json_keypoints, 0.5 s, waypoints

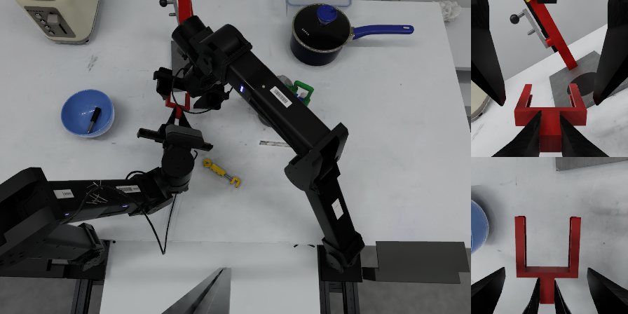R 340 92 120, 1 50 -87, -1 -87 -50, 75. L 317 101 104, 99 6 -14, -2 -87 -49, 14. Camera -10 -33 769, 31 -1 -95, 1 -100 1
{"right": {"points": [339.2, 32.8, 224.2, 340.9, 133.4, 143.6, 339.5, 51.3, 96.6]}, "left": {"points": [198.3, 93.9, 121.4, 316.6, 86.3, 95.9, 317.2, 115.7, 112.5]}}

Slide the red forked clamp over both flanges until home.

{"right": {"points": [298.9, -42.7, 290.8, 346.8, -15.3, 181.8, 334.9, -58.4, 175.1]}, "left": {"points": [159.5, 30.2, 134.9, 270.1, -16.8, 126.6, 276.4, 1.9, 129.5]}}
